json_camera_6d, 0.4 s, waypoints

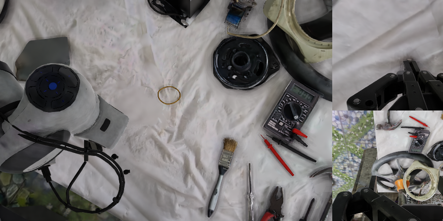R 299 146 481, 20 -21 96, -89 -44 9, 88. L -154 37 881, -1 21 98, -28 -94 20, 6. Camera 886, 0 -20 -98
{"right": {"position": [0.299, 0.146, 0.481], "rotation": [-0.403, 0.873, 0.275, -0.893, -0.441, 0.092], "gripper": 0.088}, "left": {"position": [-0.154, 0.037, 0.881], "rotation": [-0.960, 0.272, -0.066, -0.280, -0.939, 0.197], "gripper": 0.006}}

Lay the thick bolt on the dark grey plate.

{"right": {"position": [0.299, 0.146, 0.481], "rotation": [-0.403, 0.873, 0.275, -0.893, -0.441, 0.092], "gripper": 0.088}, "left": {"position": [-0.139, 0.015, 0.848], "rotation": [-0.958, 0.281, -0.059, -0.287, -0.937, 0.198], "gripper": 0.000}}
